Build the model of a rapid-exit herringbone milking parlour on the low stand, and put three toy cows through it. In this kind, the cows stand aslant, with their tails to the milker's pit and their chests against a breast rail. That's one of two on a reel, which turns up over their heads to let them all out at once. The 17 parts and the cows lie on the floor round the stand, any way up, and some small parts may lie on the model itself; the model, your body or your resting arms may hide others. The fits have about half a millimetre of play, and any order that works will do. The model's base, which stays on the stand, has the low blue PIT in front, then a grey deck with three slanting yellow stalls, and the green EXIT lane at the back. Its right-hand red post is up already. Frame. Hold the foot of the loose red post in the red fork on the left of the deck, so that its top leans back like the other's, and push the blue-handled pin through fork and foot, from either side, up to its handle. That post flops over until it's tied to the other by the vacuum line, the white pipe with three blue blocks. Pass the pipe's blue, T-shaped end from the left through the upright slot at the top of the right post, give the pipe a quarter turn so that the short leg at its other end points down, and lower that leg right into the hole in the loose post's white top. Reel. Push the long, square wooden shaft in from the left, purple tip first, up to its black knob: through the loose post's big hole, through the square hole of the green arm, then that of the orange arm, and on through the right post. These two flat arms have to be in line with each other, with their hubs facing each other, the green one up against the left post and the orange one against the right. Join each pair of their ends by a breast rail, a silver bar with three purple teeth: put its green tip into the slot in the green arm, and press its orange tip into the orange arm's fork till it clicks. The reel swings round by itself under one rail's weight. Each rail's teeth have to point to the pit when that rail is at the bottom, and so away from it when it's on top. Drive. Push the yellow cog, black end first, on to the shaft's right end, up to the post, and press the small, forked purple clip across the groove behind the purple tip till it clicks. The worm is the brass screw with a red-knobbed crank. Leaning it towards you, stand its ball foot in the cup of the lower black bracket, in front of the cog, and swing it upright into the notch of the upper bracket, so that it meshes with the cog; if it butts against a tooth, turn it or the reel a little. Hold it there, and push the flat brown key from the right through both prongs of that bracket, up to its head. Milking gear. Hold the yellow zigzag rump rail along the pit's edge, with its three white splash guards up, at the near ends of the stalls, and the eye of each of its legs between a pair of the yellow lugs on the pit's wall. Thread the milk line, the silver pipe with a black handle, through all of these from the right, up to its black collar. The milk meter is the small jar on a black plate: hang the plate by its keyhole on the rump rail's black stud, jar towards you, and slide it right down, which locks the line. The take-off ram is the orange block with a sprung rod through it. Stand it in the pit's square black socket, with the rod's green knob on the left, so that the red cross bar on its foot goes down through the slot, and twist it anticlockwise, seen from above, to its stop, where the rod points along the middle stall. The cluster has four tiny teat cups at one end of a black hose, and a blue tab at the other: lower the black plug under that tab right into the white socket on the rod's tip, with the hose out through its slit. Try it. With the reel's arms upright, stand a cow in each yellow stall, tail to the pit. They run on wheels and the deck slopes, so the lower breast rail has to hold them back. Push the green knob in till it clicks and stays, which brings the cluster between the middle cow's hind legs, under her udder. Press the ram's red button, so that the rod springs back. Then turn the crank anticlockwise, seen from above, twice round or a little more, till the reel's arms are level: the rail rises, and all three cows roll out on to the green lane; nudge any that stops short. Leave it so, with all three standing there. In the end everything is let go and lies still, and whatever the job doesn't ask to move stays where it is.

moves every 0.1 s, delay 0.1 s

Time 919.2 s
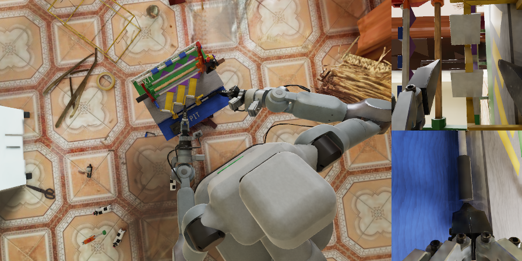C587 R523803313424560525465430562000e664733275 L485787294501500600498600500062e489761132

R516491501 L498488479489505512508
R516492501 L495482482490506514500
R516492500 L494486482489506514500
R510495501 L490492481488506514500
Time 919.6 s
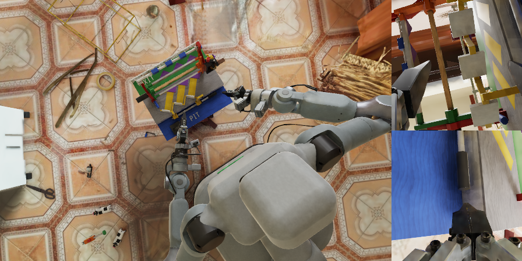C587 R529799312424560525465430563000e668723276 L482783286507517598480597485074e479748123

R505499503 L488494481489507514500e463462490
R503501505 L482500481489507514500e462461494
R502501505 L479505481488506514500
R502501505 L475510482489505512500
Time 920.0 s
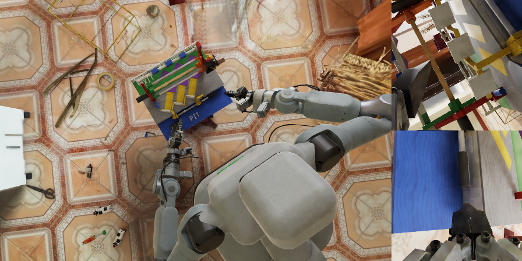C587 R530798311424560525465430562000e669719276 L476783278510535593458586472074e465734119

R502501505 L474512484490505511500
R502502504 L471518484491504511500
R502501503 L471520486492504509500
R501500502 L471522487492503508500
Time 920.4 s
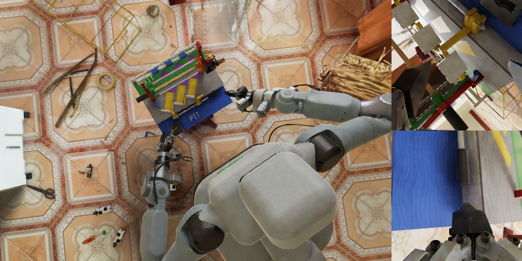C587 R530798312424560525465430562000e669719276 L465788272510549587443574465074e456723119

L470522488493502507500
L471523488494502506500
L471524489494502506500
L471524489494502506500e485490508
